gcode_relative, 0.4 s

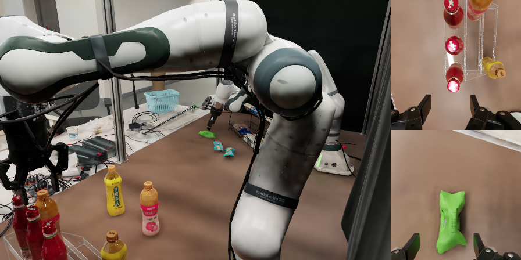R 715 -548 92, 37 -17 -91, 14 -96 23, 76. L 397 794 412, -2 1 -100, -16 -99 0, 60. Camera -169 1082 762, 49 -80 -35, -85 -53 0

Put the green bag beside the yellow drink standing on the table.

T1 G91 G1 X4.7 Y-1.9 Z-10.5 A0.1 B0.1 C-0.5 S75.7
T2 G91 G1 X0.0 Y0.0 Z0.0 A0.0 B0.0 C0.0 S59.7
